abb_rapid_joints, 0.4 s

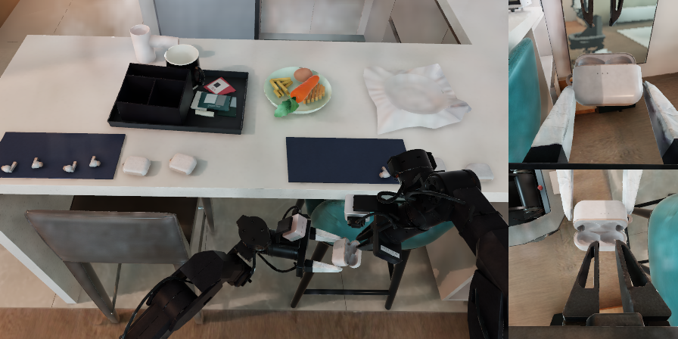R joints 11 125 -112 70 25 -69, 365 -191 68, 7 42 -90, 99 -14 1, 16. L joints -39 167 -101 -79 -57 -15, 369 -156 8, -15 -98 10, -99 15 -1, 60. Camera 5 15 751, 61 2 -79, 6 -100 2
T_ROB_R: MoveAbsJ [10.8,124.5,-111.7,69.5,24.7,-68.8], vmax, fine, tool0;
T_ROB_R: g_MoveTo 16.4;
T_ROB_L: MoveAbsJ [-39.2,166.9,-101.5,-79.3,-57.5,-15.4], vmax, fine, tool0;
T_ROB_L: g_MoveTo 59.5;

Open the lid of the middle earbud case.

T_ROB_R: MoveAbsJ [10.9,124.7,-111.8,69.5,24.7,-68.5], vmax, fine, tool0;
T_ROB_R: g_MoveTo 18.0;
T_ROB_L: MoveAbsJ [-39.3,166.8,-100.6,-79.3,-56.9,-15.3], vmax, fine, tool0;
T_ROB_L: g_MoveTo 19.0;
